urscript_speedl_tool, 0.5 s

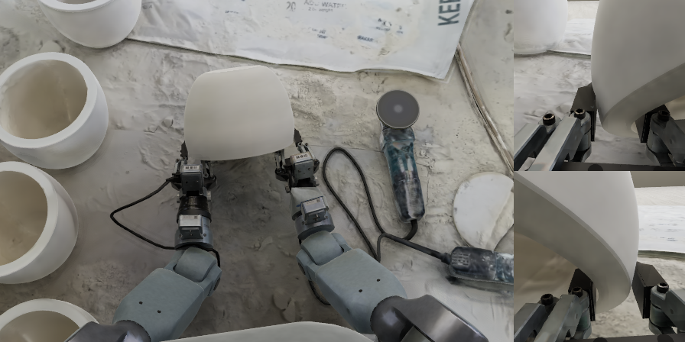R 58 1113 491, -23 11 97, 97 -2 24, 27. L -133 1111 466, -5 11 99, 100 2 5, 26. Camera 1201, 0 94 33, 100 0 0

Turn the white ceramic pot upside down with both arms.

speedl(in_tool([-0.017, 0.000, -0.020, -0.01, -0.02, 0.01]), a=5) # right
rq_move(195) # right
speedl(in_tool([-0.018, 0.002, -0.020, -0.01, -0.02, 0.00]), a=5) # left
rq_move(199) # left
